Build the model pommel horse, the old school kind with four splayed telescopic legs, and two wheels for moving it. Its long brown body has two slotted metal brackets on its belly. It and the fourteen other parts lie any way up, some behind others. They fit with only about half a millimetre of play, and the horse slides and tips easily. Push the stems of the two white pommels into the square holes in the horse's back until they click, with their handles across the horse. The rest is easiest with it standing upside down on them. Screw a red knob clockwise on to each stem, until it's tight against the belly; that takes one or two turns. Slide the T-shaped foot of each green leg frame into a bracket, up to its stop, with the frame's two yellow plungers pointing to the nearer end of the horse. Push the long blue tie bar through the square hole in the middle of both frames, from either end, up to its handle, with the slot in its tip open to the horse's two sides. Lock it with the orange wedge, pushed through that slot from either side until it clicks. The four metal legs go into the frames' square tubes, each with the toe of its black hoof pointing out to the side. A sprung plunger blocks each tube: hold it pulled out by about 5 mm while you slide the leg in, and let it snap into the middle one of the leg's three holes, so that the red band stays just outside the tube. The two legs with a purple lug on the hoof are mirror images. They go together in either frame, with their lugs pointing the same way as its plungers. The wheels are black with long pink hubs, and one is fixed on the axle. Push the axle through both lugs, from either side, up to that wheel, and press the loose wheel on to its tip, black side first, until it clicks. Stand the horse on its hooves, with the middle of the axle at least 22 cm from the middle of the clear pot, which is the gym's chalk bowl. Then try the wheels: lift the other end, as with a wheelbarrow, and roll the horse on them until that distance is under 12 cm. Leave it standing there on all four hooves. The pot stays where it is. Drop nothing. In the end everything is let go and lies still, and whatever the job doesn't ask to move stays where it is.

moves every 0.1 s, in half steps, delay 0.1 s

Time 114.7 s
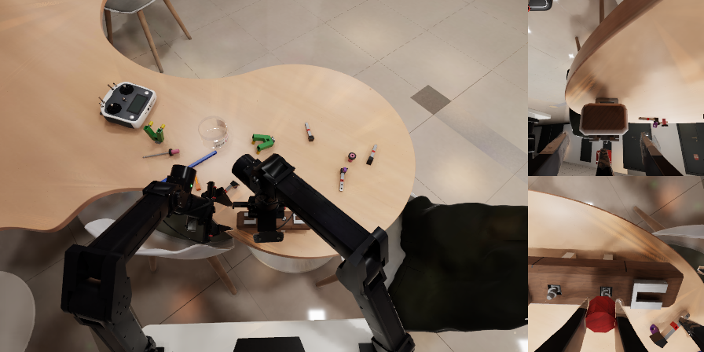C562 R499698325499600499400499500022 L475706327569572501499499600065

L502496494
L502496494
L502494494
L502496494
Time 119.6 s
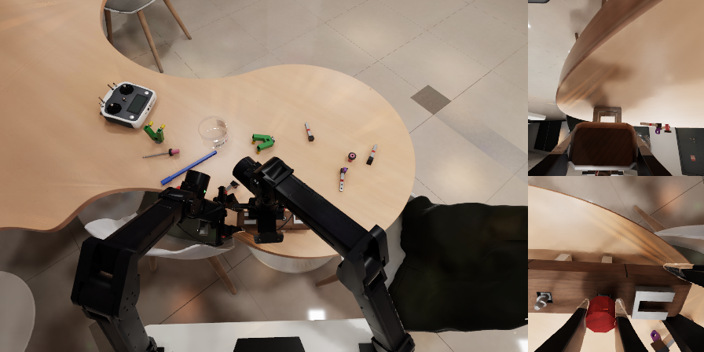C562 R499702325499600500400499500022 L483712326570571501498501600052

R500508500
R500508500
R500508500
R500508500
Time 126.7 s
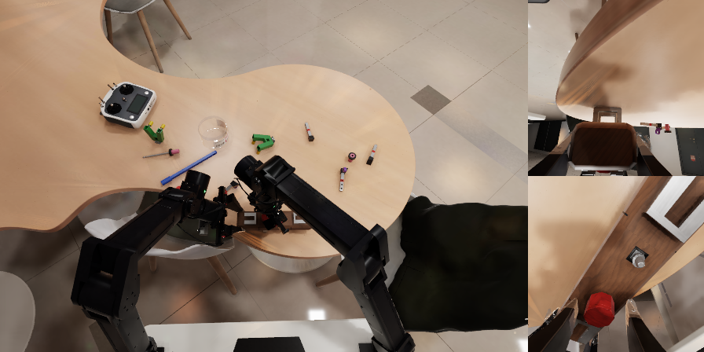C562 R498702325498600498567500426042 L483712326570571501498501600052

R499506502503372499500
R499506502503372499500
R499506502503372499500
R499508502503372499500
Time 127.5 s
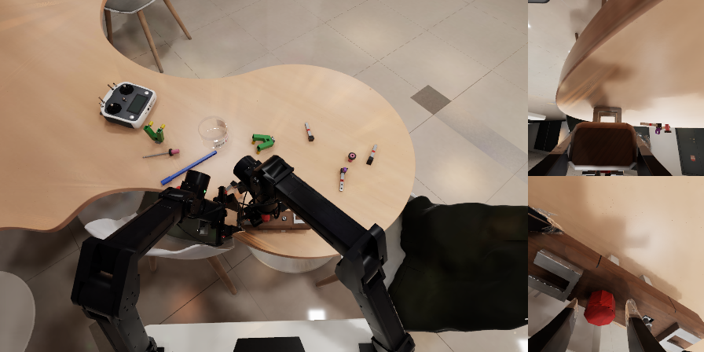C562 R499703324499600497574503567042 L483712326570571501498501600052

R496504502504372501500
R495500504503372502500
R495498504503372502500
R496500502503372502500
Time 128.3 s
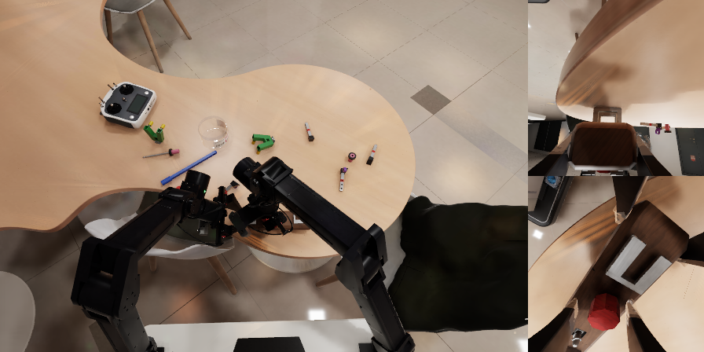C562 R500703325500600498433501574042 L483712326570571501498501600052

R496500502503372502500
R496500502503372502500
R496500502503372502500
R497500501502416501500
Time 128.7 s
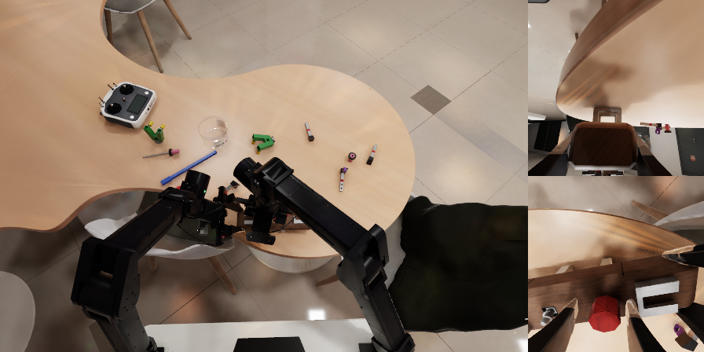C562 R499703325499600499400500505042 L483712326570571501498501600052

R497500501502462501500
R497500501502490501500
hold
hold
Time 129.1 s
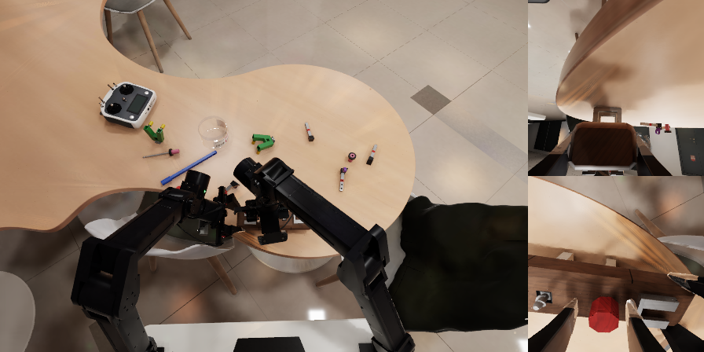C562 R499703325499600499401499489042 L483712326570571501498501600052

hold
R497500501500500500470
R497500501500500500470
R498500499498500499481
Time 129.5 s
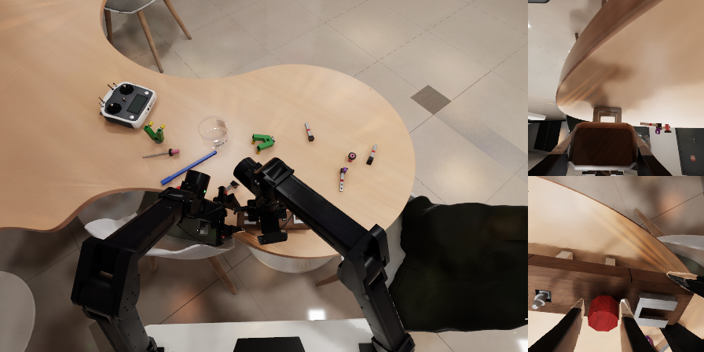C562 R498703326498600499401498489022 L483712326570571501498501600052

R500502500498500499490
R500504500498500499490
R500504500498500499490
R500504500498546499490
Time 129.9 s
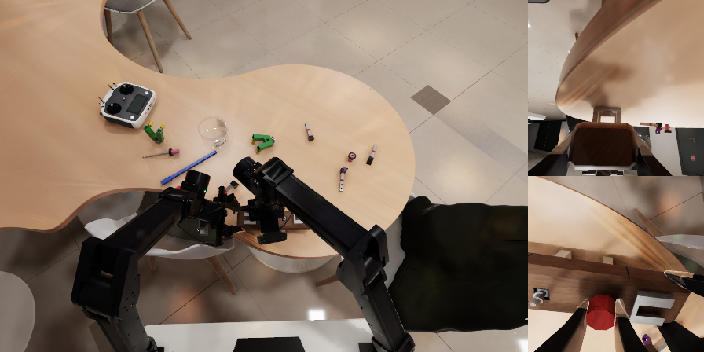C562 R498703326499600499401499489022 L483712326570571501498501600052

R500504500498590499490
R500504500498620499490
R501504498498626499490
R500502500498628499490
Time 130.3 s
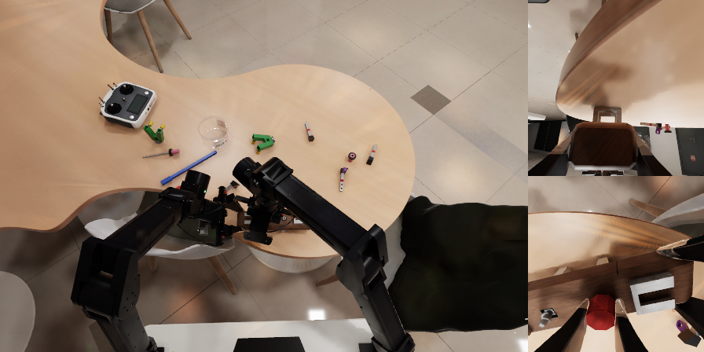C562 R499703325499600499412500548022 L483712326570571501498501600052

R500502500498630499490
R500504500497630498490
R500504500497630498490
R500504500498630499490
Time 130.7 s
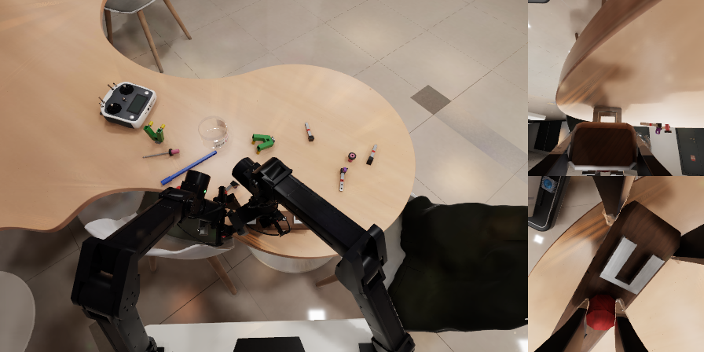C562 R499703325500600498473501596022 L483712326570571501498501600052

R500502500498630499490
R499502502498630499490
R500504500498630499490
R500504500498630499490
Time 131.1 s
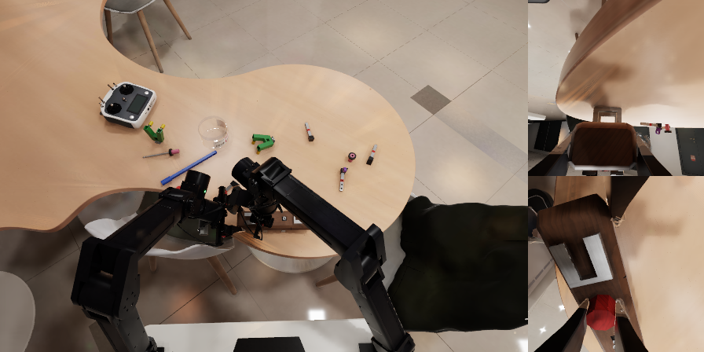C562 R498704325500600498549502587022 L483712326570571501498501600052

R499504502498630499490
R499502502498630499490
R499502502497632501490
R501502503497632501490
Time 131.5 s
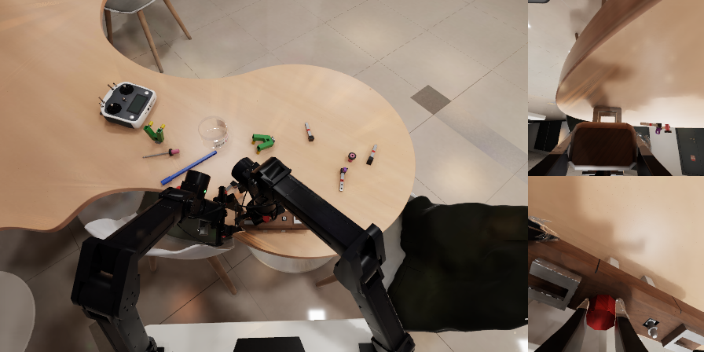C562 R498704324499600498596501526022 L483712326570571501498501600052

R501502503498630499490
R502502501498630499490
R502502501498630499490
R502502501498632499490
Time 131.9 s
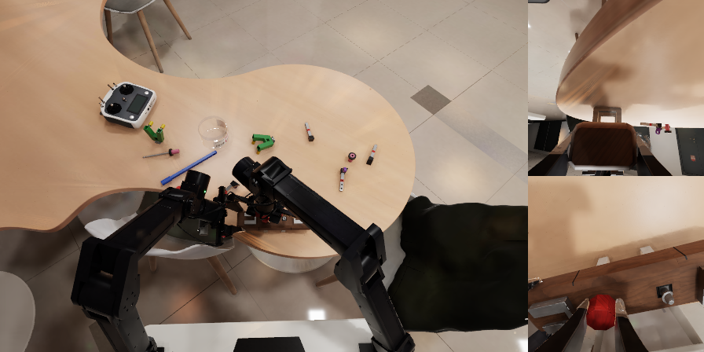C562 R498704325499600498587500450022 L483712326570571501498501600052

R502502501497632498490
R502502501497630498490
R503502499497630498490
R503502499498630499490
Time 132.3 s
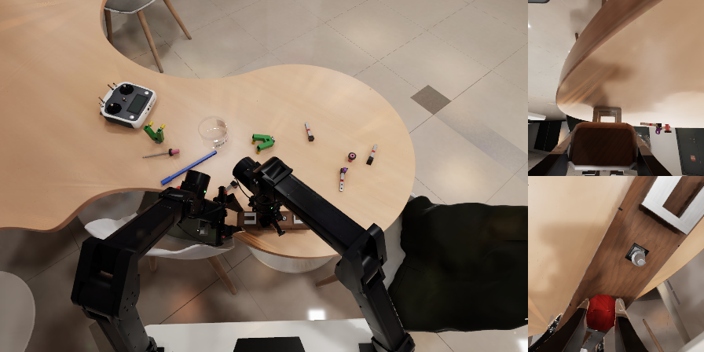C562 R498704325499600498526499403022 L483712326570571501498501600052

R502502501498632499490
R502502501498588499490
R503502499497544501490
R502502501499518502490
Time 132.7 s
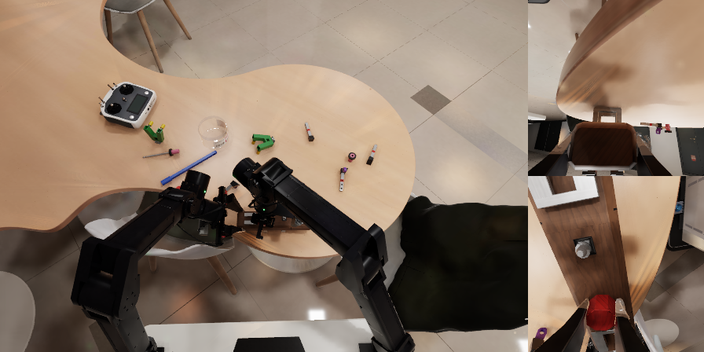C562 R498704325499600499474499404022 L483712326570571501498501600052

R502502501500510500490
R502502501500508500490
R502502501497550501490
R502502501497590501490
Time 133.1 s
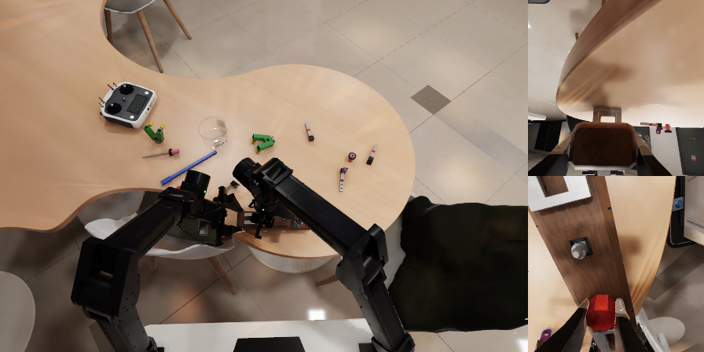C562 R498704325499600499465499406023 L483712326570571501498501600052

R501502498497574501490
R501502498498540499488
R501502498498514499488
R503502499498506499488
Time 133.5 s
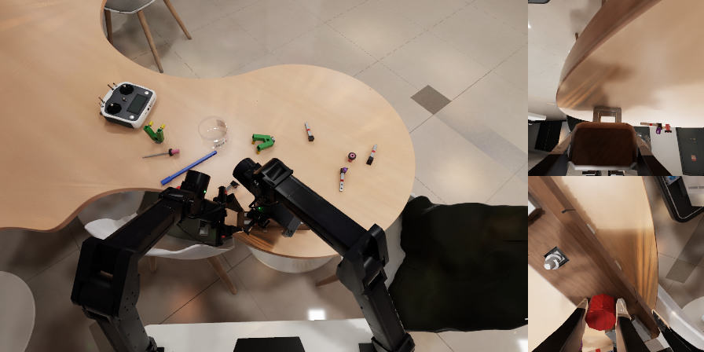C562 R498704325499600499439499421024 L483712326570571501498501600052

hold
hold
R500500500500500500519 L500500500500498500514
R500500500500500500519 L500500500500500500514
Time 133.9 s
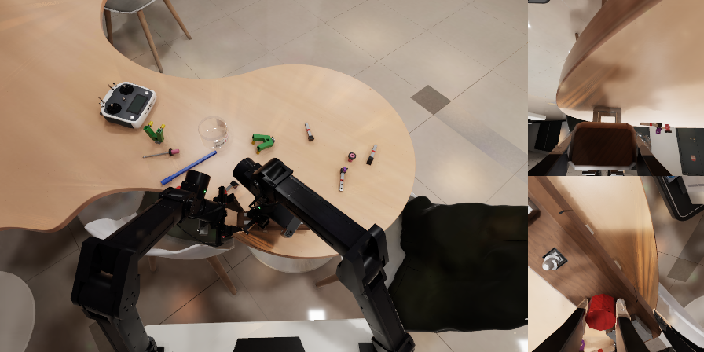C562 R498704326499600499436498423028 L483712326570571501497502600055

R500500500500498500514 L500500500502500501511
hold
hold
hold
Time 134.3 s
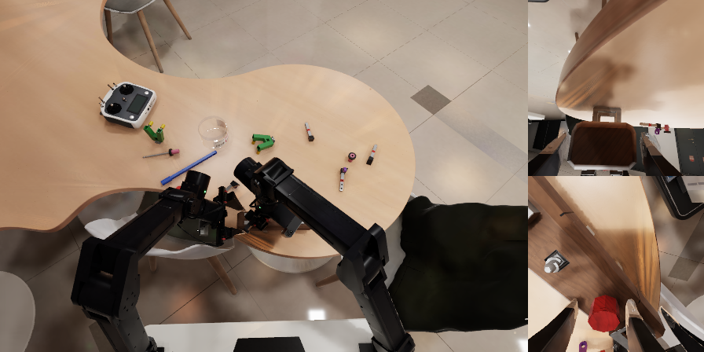C562 R498704326499600499436498423042 L483712326570571501497502600065

hold
R503472502501490503500
R508444506502486504500
R527444514506460509500
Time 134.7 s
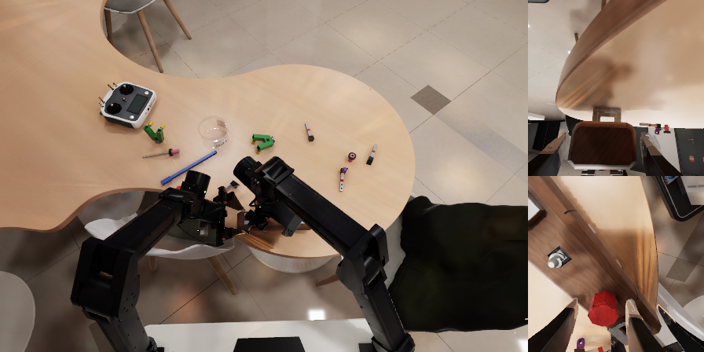C562 R498700326497600499440498420042 L483712326570572501497501600065

R544456520508436513500
R551462528516420516500
R550466529520416516500
R546466524523412516500
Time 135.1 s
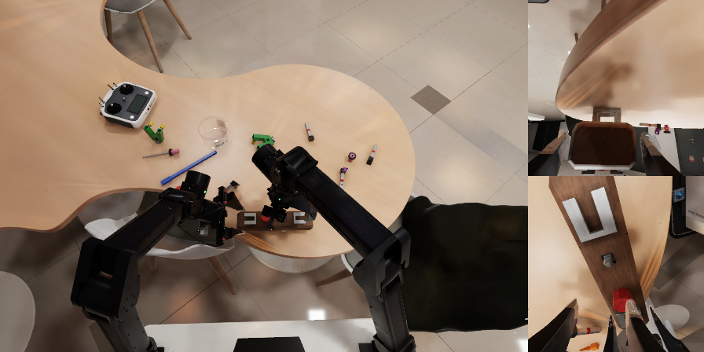C562 R508693329490599502478500402042 L483712326570572501497501600065

R546468522526412515500
R550470519531414511500
R551470518535414509500
R549470517539414507500 L478478500
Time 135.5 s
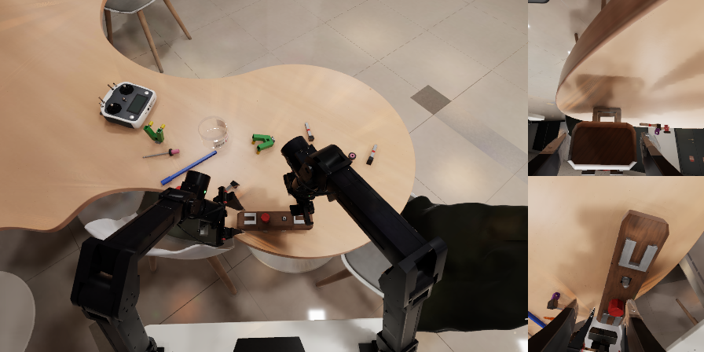C562 R518689332479597509529515406042 L483712326570572501497501600065

R550472515541414504500 L456458501
R550474512543416500500 L438468513510506514500
R551476510546416497500 L435492521520514528500
R550476508549416495500 L427526533532522553500
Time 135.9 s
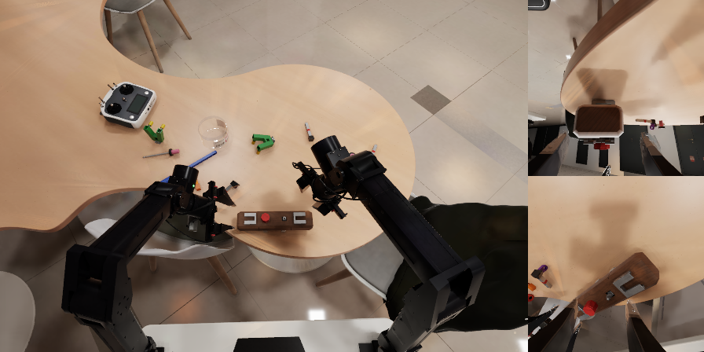C562 R529685332472594518571533438042 L474706329564577504500494600065

R550478505552418492500 L420544547539528567500
R548478504552418487500 L414546552537532574500
R547480503553420486500 L414540552533534573500
R546482500556422482500 L416526549526532571500
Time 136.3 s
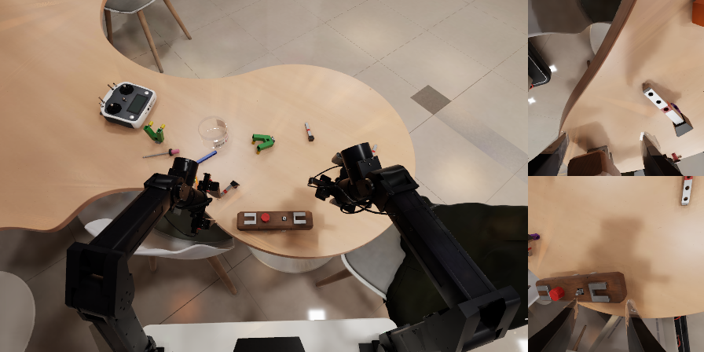C562 R539683331466590529592538489042 L459713338529594516524476594065

R544484499558422479500 L418516546523530569500
R540484498555430477500 L416502545519530571500
R534484499552436477500 L412492547517530574500
R526486498542448480500 L420484540512526568500
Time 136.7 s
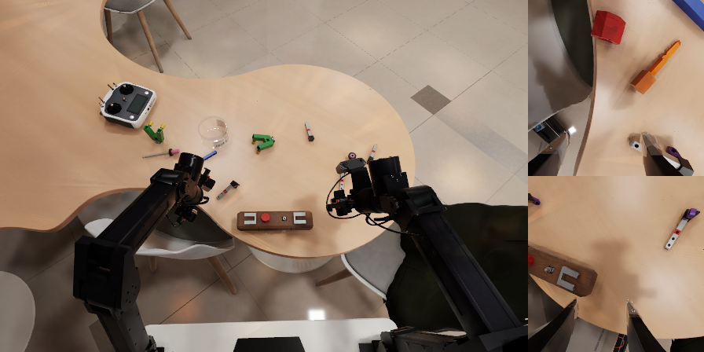C562 R548682328464584540590521538042 L444713346491596528551480584065

R519488501536456483500 L429482534508524563500
R513490502529466486500 L446482526504518551500
R512492503525474488500 L457482521502512540500
R507490505518484495500 L474488514501506523500
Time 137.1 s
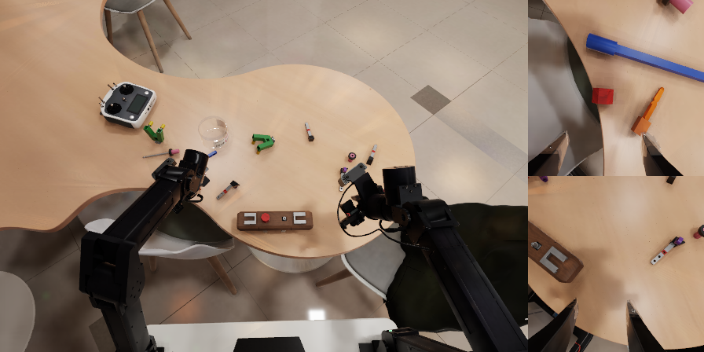C562 R552682327463581545581505558042 L436710351468589533564494576065

R500490507510492500500 L484496506499502512500
R495490507506496502500 L492500502498500506500
R495492507505498503500 L492500502
R495492507505498503500 L492500502
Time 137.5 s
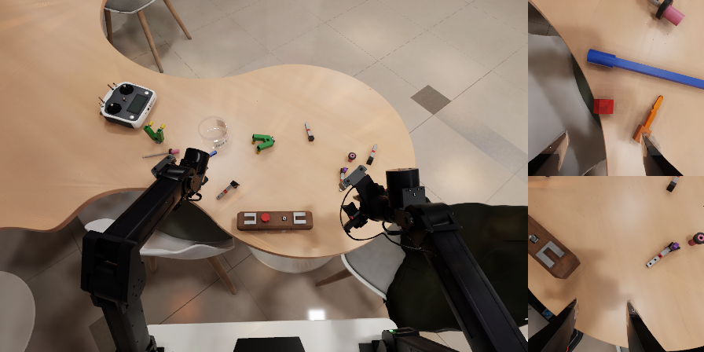C562 R553681327463581546579501562042 L434709352464587534566498575065

R495492507505500503500 L492502502
R498494506 L493502500
R501496503 L496500499
hold
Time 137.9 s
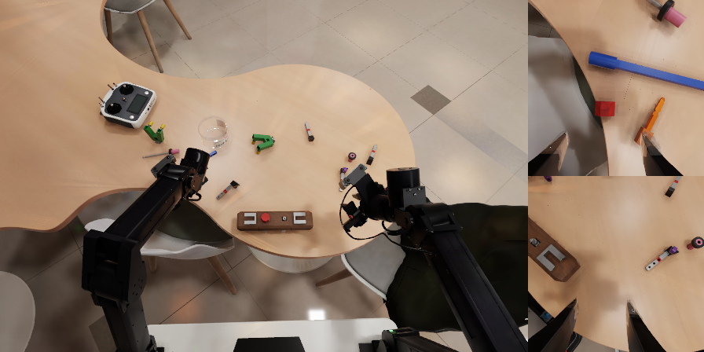C562 R552681327461579547578501562042 L433709352463586534566499575065

hold
hold
hold
L495502514486502488476
L489502527471504478476
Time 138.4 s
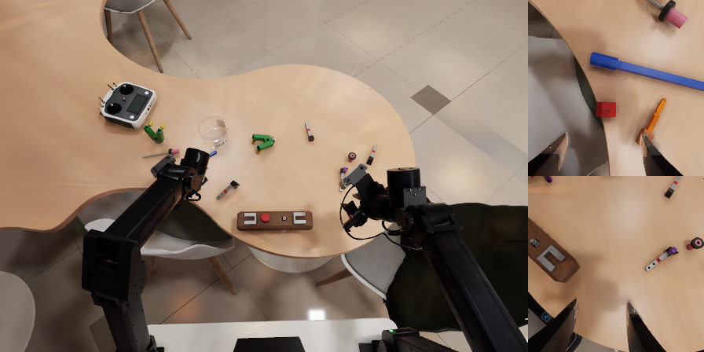C562 R552680327461579547578501562042 L433709353463587533566500575061

L483504522462502467485
L486506507458504462500
L492502494464502461500
L495500487469502464500
